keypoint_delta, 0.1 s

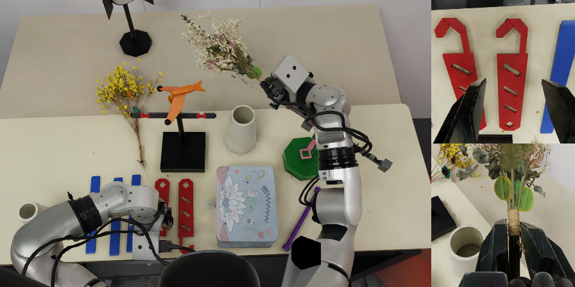R 105 644 478, -61 48 63, 61 -21 76, 11. L -136 811 215, 0 100 0, -100 0 1, 49. Camera 864, 0 89 46, 100 1 0

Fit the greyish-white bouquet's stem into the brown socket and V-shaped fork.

R505504500511500510498505492 L500500500500500499500500500
